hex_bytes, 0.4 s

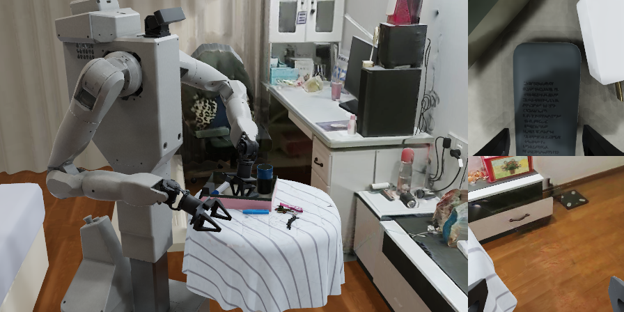R -36 758 1439, 87 36 -34, -36 0 -93, 89. L 23 854 1847, -16 98 -11, -57 0 82, 52. Camera 876, 0 34 94, 100 0 0

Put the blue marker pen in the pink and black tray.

80080080080080080003A8AD7BE54D7D27D084F693
